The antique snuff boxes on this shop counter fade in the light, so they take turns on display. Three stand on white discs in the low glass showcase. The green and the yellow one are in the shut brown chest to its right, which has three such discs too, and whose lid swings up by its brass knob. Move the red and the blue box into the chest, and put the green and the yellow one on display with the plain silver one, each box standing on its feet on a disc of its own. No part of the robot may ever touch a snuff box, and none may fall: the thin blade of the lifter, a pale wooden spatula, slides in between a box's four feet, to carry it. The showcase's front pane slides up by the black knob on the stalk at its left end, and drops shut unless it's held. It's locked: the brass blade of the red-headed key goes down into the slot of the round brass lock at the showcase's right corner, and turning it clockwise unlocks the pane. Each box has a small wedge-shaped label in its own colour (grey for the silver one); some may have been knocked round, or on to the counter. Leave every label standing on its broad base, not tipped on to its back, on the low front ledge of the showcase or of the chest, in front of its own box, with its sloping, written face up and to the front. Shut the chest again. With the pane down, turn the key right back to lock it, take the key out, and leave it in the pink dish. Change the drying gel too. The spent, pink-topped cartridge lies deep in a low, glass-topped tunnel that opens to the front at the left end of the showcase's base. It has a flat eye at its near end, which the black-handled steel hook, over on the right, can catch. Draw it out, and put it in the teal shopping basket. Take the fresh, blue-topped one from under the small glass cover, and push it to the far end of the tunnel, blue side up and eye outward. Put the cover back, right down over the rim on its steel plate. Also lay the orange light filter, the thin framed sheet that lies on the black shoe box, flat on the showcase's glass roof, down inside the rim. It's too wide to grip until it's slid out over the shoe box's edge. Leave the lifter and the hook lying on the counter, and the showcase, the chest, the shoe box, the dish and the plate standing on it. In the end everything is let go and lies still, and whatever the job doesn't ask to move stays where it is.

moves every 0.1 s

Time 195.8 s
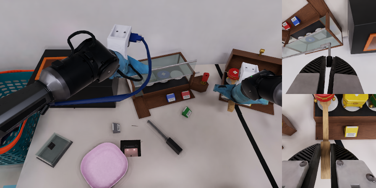C551 R584640355519585549593500463018 L489602359519571568404500526012

R504512499
R504513498497501500490
R503510498
R503508498
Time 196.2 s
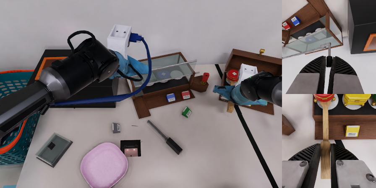C551 R584642355519586548593500463018 L489602359519571568404500526012

R504507498
R504506498
R504506498
R503505498
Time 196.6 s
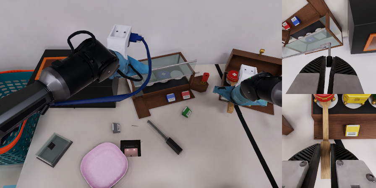C551 R584643355519586547593500463018 L489602359519571568404500526012

R502503499
R501502499
hold
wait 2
R498500493
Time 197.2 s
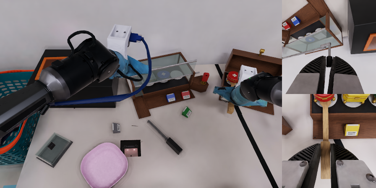C551 R585644354519586546593499463018 L489602359519571568404500526012

R495500486
R491499478
R488498474
R486497471
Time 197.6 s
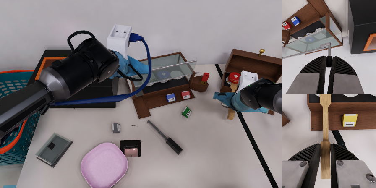C551 R583644347520587546592499462018 L489602359519571568404500526012

R486497470
R486492467
R485487463
R491484455
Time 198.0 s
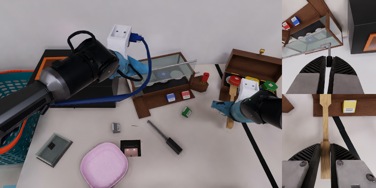C551 R578641337519586547593500462018 L489602359519571568404500526012

R498483449
R520490456
R538497465
R541503488
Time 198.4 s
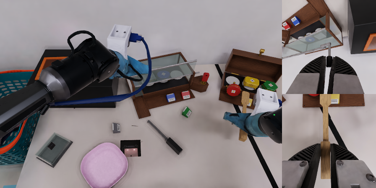C551 R585638324521586546592499461018 L489602359519571568404500526012

R534505508
R520504522
R512503528
R505500522
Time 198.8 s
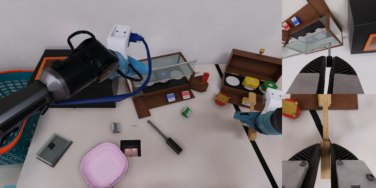C551 R593641327520587545593498462018 L489602359519571568404500526012

R501498514
R499497507
R499497505
R499497505
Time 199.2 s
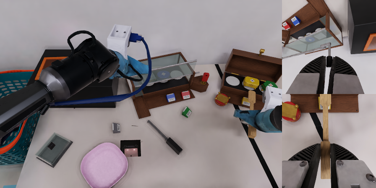C551 R594641329520587545593498463018 L489602359519571568404500526012

R499497505
R498497504
R499498503
hold
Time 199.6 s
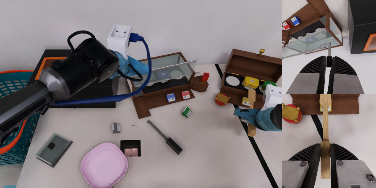C551 R593640330519587546593500462018 L489602359519571568404500526012

hold
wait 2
R500506501499500500490
R501511502498500501490
R502511505
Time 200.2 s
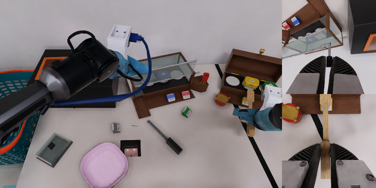C551 R593642331519587545593500463018 L489602359519571568404500526012

R503509507
R504505509
R505503510
R506501513
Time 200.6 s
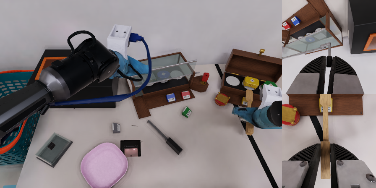C551 R595644334518588545593500463018 L489602359519571568404500526012

R507500516
R507499519
R508499520
R508499520
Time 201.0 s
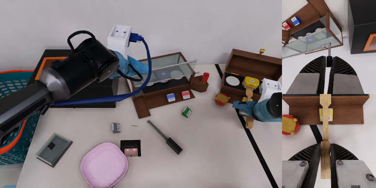C551 R597644340518587545593500463018 L489602359519571568404500526012

R508499519
R508500518
R508500517
R506500509
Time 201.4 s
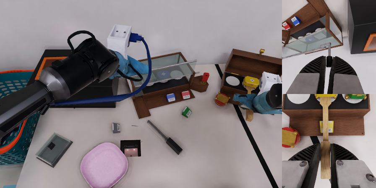C551 R599644347518587546593500463018 L489602359519571568404500526012

R503500502
R501497498
R500494497500500499490
R500489497501500499490
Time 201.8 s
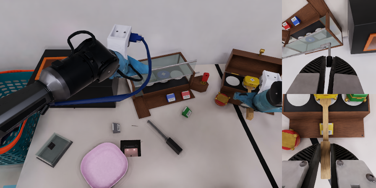C551 R600643348518587546593500463018 L489602359519571568404500526012

R500485497503500499490
R499487497
R499491497
R499496496
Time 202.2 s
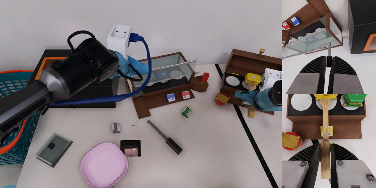C551 R600640348519586548593500463018 L489602359519571568404500526012

R499497496
R499498496
R499499496
R499500497
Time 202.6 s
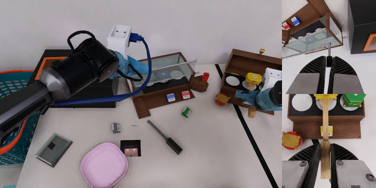C551 R600639347519585548593500463018 L489602359519571568404500526012

R500501498
hold
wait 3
R494499486
R489498472
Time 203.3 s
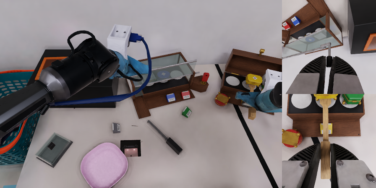C551 R599639344519586548593500463018 L489602359519571568404500526012

R483498456499500500490
R481497448
R471496451499492499490
R462496459499484499490
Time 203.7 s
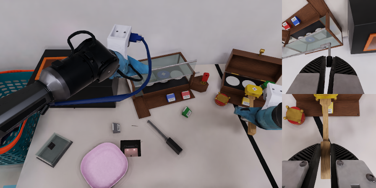C551 R591638329517586548594500466018 L489602359519571568404500526012

R450496485499471499490
R441497508500463500490
R431498515500462500490
R424498514501464500490
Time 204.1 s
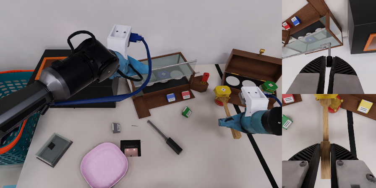C551 R571638328498587550600500504018 L489602359519571568404500526012

R430498521502473500490
R438499530502480500490
R456498544503489501490
R470498553503495501490
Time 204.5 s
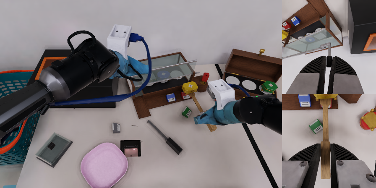C551 R553638336487587547596500527018 L489602359519571568404500526012

R481498553503499500490
R485499549
R486499545
R487499543
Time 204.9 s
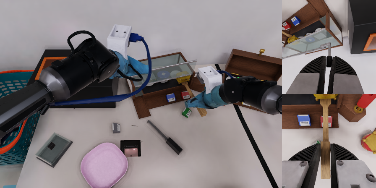C551 R549639351487587548596500527018 L489602359519571568404500526012

R487499540
R489500536
R493501524
R496501513
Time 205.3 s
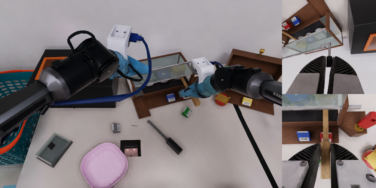C551 R546639360486586549596500527018 L489602359519571568404500526012

R498504506
R498508504
R498509504
R499509504
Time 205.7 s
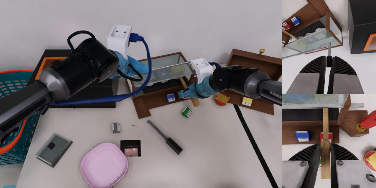C551 R546641361487587548596500527018 L489602359519571568404500526012

R499508504500500500490
R499508504
R499506504
R499504504
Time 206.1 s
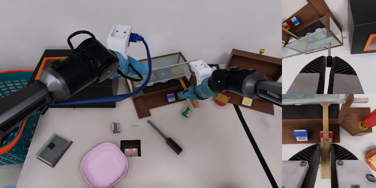C551 R546643360487587547596500527018 L489602359519571568404500526012

R499502504
R499501504
R498502504
R498502504
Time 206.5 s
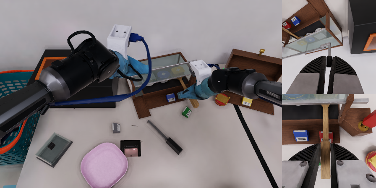C551 R546643361487587548596500527018 L489602359519571568404500526012

R499501503
R500500502
hold
hold
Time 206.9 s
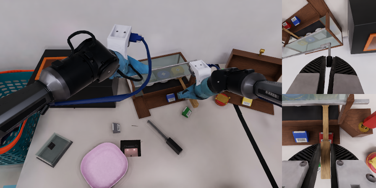C551 R546643361487587548596500527018 L489602359519571568404500526012

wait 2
R503500493
R506500485
R509500474
R510499468
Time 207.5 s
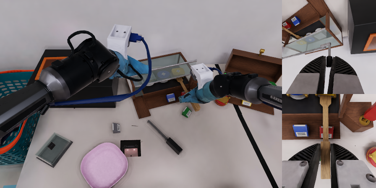C551 R547644356487587548596499528018 L489602359519571568404500526012

R511497465
R512495465
R515490458
R517485451
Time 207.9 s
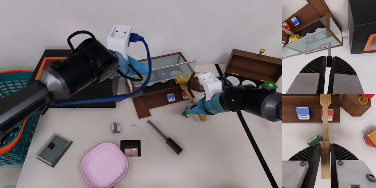C551 R550642344486586549596499528018 L489602359519571568404500526012

R504485446
R491488444
R470495461
R459500479
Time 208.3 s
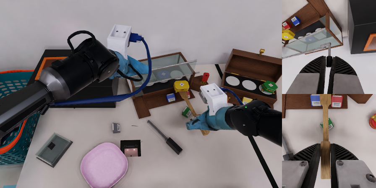C551 R545638329485586549596500528018 L489602359519571568404500526012

R465503506
R477503526
R487503534
R490502533
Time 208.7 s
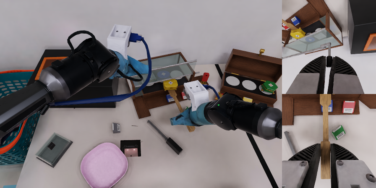C551 R536640336487587548596500527018 L489602359519571568404500526012

R495500522
R499499512
R501498505
R502498504
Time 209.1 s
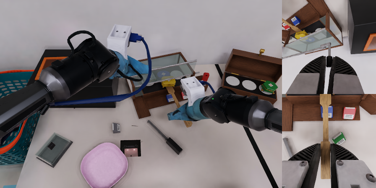C551 R535640339487587548596499527018 L489602359519571568404500526012

R501498503
R501498503
R501499502
hold
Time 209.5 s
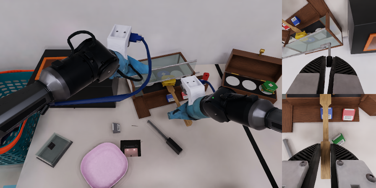C551 R535640340487586549596499527018 L489602359519571568404500526012

hold
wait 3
R501505501498500500490
R501510503
R500511505
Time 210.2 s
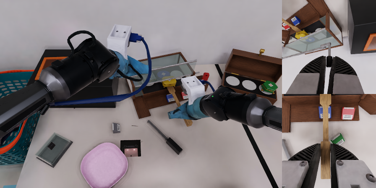C551 R536642340487587547596500526018 L489602359519571568404500526012

R498509507499499500490
R497505509
R496502511
R495501513
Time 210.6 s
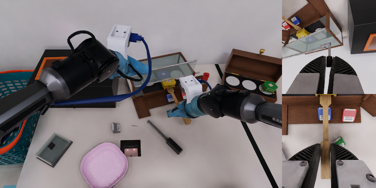C551 R535643343487587547596500527018 L489602359519571568404500526012

R495501515
R494501517
R494500518
R494500518
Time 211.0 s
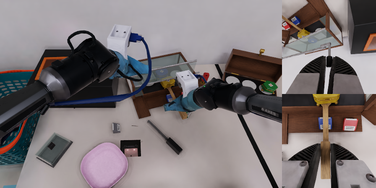C551 R533644350486587547596500527018 L489602359519571568404500526012

R495500518
R495500517
R496499517
R497500510
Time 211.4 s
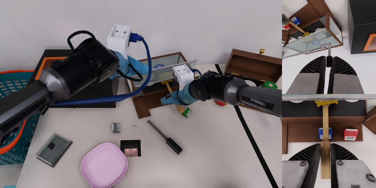C551 R531644356487587547596500527018 L489602359519571568404500526012

R499500504
R500496500
R500493499501500500490
R500488498503500500490
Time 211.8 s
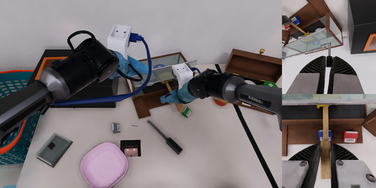C551 R531643357487587547596500527018 L489602359519571568404500526012

R500484498504500501490
R500486498503500501490
R500490498
R500495497
